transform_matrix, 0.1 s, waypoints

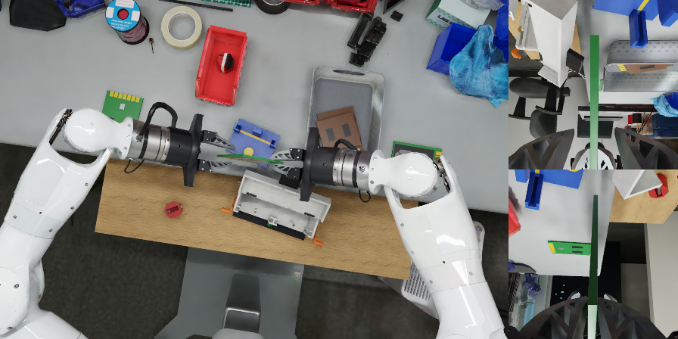R 488 -7 200, -1 86 -51, -100 -1 0, 4. L 488 80 189, 0 -87 -50, 100 0 0, 27. Camera 419 25 1004, 6 1 -100, 15 -99 0
right matrix: 0.004 -1.000 -0.005 0.488 -0.505 -0.007 0.863 -0.007 -0.863 -0.001 -0.505 0.200; gripper: 0.004
left matrix: 0.001 1.000 -0.001 0.488 0.499 -0.002 -0.867 0.080 -0.867 0.001 -0.499 0.189; gripper: 0.027

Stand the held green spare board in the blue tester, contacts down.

right matrix: -0.003 -1.000 0.002 0.489 -0.498 0.004 0.867 -0.010 -0.867 0.002 -0.498 0.201; gripper: 0.000
left matrix: 0.005 1.000 -0.004 0.488 0.503 -0.007 -0.864 0.112 -0.864 0.002 -0.503 0.206; gripper: 0.024
